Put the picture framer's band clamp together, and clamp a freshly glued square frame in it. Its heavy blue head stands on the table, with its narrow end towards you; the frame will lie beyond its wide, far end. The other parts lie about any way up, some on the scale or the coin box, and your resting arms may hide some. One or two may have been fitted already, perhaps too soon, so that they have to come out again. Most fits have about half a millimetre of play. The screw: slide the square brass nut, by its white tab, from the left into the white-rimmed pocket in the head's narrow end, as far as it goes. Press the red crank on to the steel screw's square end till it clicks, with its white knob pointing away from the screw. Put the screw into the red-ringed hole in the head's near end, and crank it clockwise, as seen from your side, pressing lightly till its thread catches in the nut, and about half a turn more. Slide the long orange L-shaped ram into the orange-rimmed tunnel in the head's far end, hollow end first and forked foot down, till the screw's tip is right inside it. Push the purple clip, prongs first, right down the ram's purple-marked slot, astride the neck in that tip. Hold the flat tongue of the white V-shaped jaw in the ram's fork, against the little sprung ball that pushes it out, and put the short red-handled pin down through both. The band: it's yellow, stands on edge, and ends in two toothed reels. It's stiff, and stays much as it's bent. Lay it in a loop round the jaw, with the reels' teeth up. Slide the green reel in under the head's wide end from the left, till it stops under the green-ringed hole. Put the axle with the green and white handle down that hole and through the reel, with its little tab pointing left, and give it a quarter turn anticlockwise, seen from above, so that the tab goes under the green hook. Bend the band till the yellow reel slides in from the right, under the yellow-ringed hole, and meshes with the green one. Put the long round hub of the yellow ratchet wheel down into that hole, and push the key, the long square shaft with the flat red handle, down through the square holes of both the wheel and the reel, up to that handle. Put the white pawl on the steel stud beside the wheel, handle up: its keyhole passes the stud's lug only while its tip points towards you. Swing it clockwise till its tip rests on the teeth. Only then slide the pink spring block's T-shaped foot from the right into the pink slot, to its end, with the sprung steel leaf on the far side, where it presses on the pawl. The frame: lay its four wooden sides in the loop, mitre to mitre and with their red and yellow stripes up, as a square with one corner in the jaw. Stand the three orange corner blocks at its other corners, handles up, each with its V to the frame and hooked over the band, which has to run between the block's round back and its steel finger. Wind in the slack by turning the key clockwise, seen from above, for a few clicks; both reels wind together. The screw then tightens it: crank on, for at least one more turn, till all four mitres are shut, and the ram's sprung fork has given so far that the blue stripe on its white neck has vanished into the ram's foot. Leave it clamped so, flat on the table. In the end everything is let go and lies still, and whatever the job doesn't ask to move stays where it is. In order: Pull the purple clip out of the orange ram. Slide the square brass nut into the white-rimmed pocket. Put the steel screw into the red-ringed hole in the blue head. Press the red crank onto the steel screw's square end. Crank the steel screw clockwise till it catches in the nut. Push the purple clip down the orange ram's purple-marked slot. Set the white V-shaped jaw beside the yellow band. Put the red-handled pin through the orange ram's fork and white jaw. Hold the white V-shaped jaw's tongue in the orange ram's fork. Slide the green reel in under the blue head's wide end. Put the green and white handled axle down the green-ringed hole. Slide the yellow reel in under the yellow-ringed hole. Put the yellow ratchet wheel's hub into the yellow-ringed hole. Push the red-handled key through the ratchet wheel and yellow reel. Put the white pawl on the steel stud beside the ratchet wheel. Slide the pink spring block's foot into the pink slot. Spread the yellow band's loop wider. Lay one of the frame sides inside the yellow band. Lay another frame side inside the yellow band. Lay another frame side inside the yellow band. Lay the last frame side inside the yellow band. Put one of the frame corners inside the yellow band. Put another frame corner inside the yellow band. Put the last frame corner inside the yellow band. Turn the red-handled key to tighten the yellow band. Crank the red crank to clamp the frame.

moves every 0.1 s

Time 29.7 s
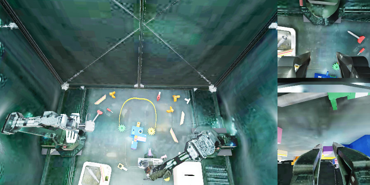C564 R524800286501580560400500503015 L423743308508600501500499600052

R502502501
R502502501
R502502500
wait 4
R501505501
R501508501
R500510500
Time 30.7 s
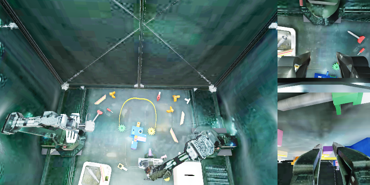C564 R525802286502579561400501502015 L423743308508600501500499600052

R500507500
R500506500
R500507500
R499508500
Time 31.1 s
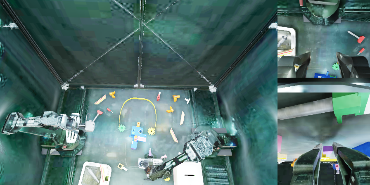C564 R525804286502579561400501502015 L423743308508600501500499600052

R500508500
R499505500
R500502500
hold
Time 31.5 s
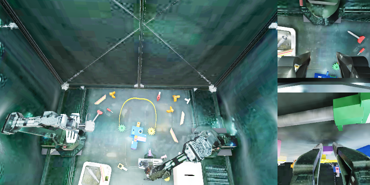C564 R525806286502579561400501502015 L423743308508600501500499600052

hold
R500500500500500501516
R500500500500500501516
R499500499500500501512
hold
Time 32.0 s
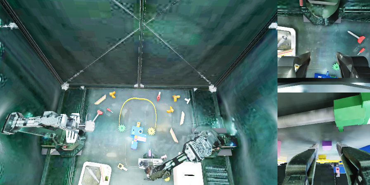C564 R525806286501579561400500502029 L423743308508600501500499600052

hold
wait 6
R500489498
R500478495
R496470490498498499500
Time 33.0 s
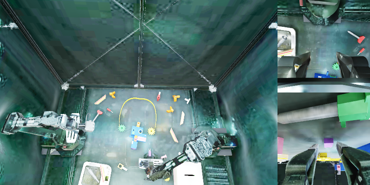C564 R525805286503579562400501503029 L423743308508600501500499600052

R491466487496496499500
R485474485493492497505
R480481483490488495505
R476488482489485494505
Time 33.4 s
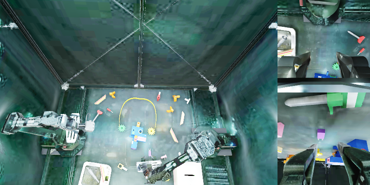C564 R521797280501583556401508489034 L423743308508600501500499600052

R474491484489484495500
R473496486489484495500
R472498488489484495500
R472499489490484495500
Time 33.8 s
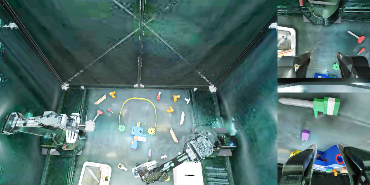C564 R513796274496589545407512466035 L423743308508600501500499600052

R472499489490483496500
R472498489491483497505
R471497488491483498505
R471496489491482499500
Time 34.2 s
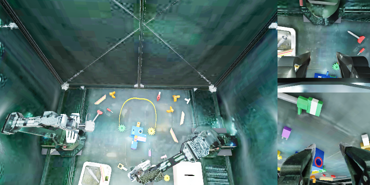C564 R504796269491594534418512444040 L423743308508600501500499600052

R470495489491482500500
R470494490492482501500
R471493491493483502500
R479494495495489502500
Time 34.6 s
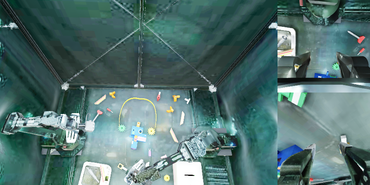C564 R496795264484596524433507427040 L423743308508600501500499600052

R482494496495490502500
R482494497496490502500
R482492497496491502500
R484493499496493502500
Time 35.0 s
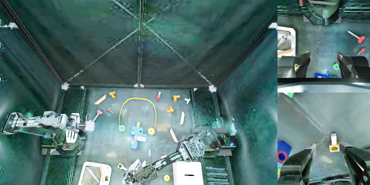C564 R491794262481597518442504418040 L423743308508600501500499600052

R489494501497496501500
R489494501498497501500
R489493501498496502500
R488493501498495502500
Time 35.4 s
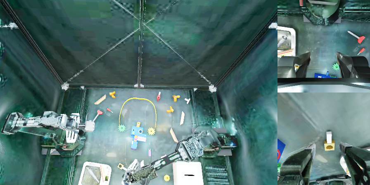C564 R489794261479597515447502415040 L423743308508600501500499600052

R488492501498494502500
R490493502498496502500
R492494503
R493494504
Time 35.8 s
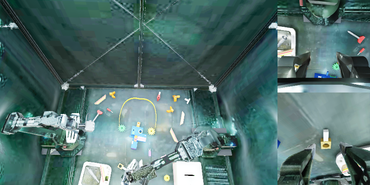C564 R488793260478597513451501413040 L423743308508600501500499600052

R495495504
R495495504
R495495504
R495495504
R495495504
R495495504
R495495504
R495495504
R496496504
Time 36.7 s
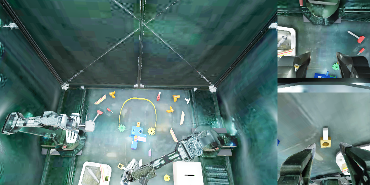C564 R487793261477597513451500413040 L423743308508600501500499600052

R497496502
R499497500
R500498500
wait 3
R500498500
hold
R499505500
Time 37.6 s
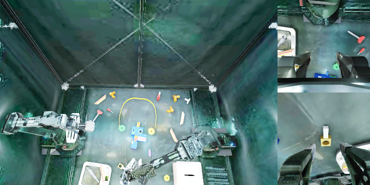C564 R486792261477596512451499413040 L423743308508600501500499600052

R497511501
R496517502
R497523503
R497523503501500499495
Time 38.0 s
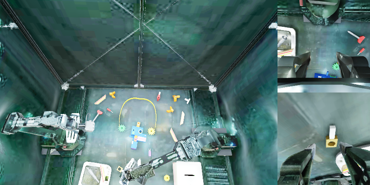C564 R485795261476596512451498413040 L423743308508600501500499600052

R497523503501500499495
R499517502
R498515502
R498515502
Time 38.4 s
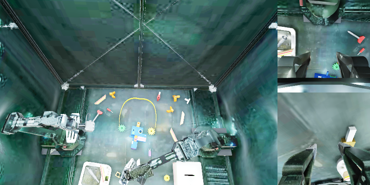C564 R484801261476596512452499413036 L423743308508600501500499600052

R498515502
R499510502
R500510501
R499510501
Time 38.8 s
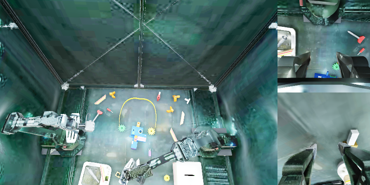C564 R483804262476596512452499412036 L423743308508600501500499600052

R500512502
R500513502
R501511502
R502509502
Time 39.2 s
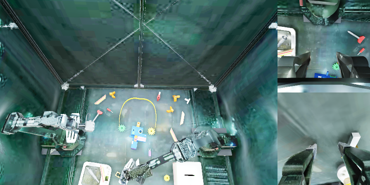C564 R483806261476596512452499412036 L423743308508600501500499600052

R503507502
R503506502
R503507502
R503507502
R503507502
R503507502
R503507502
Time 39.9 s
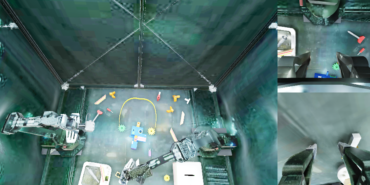C564 R483807262476596512452499412036 L423743308508600501500499600052

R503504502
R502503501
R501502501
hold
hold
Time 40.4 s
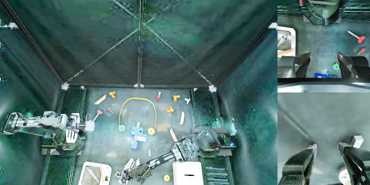C564 R483807262477596512452499413036 L423743308508600501500499600052

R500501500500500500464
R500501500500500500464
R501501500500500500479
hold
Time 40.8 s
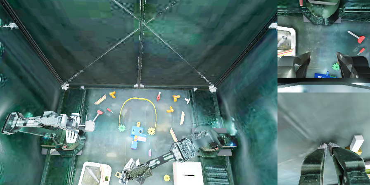C564 R483807262476596512452499413000 L423743308508600501500499600052

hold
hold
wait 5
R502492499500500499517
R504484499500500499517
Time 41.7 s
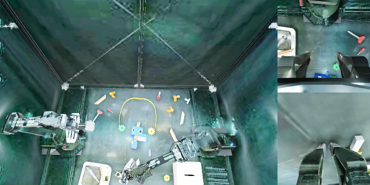C564 R483807262477596512451499413004 L423743308508600501500499600052

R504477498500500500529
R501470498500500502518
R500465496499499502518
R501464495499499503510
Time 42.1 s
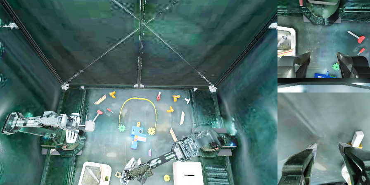C564 R486802263480597514450502413039 L423743308508600501500499600052

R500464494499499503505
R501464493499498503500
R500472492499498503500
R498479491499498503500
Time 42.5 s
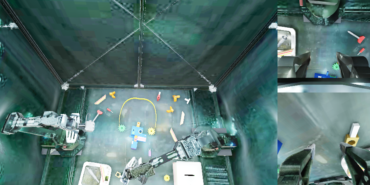C564 R487796264480597514449502414041 L423743308508600501500499600052

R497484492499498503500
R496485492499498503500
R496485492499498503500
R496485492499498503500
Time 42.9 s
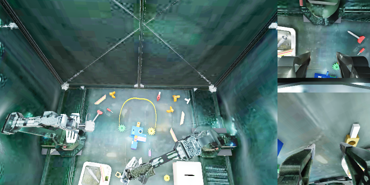C564 R487796264480597514449502414041 L423743308508600501500499600052

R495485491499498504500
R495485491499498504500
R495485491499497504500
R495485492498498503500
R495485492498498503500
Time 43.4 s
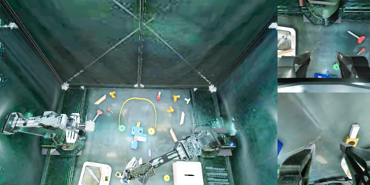C564 R488796263480597514449502414041 L423743308508600501500499600052

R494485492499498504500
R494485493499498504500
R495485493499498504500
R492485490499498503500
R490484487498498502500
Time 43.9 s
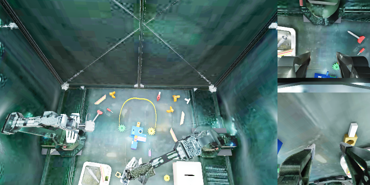C564 R487794263480597513449501414041 L423743308508600501500499600052

R489487484
R490493483498498500500
R491494483498498499500
R492495483
